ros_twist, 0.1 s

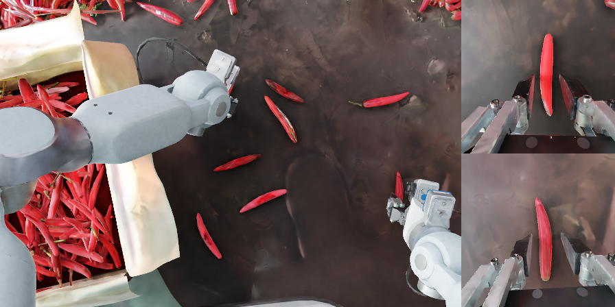R 220 -393 22, 41 -10 -91, -26 -97 -1, 38. L 472 -34 23, 22 -13 -97, -52 -86 0, 30. Camera 167 -20 1242, 15 -2 -99, -11 -99 0

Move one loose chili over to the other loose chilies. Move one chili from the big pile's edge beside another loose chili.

right_twist: {linear: {x: 0.000, y: 0.000, z: -0.005}, angular: {x: 0.00, y: 0.00, z: 0.00}}
right_gripper: {position: 0.038}
left_twist: {linear: {x: -0.003, y: 0.001, z: -0.017}, angular: {x: 0.00, y: 0.00, z: 0.00}}
left_gripper: {position: 0.030}
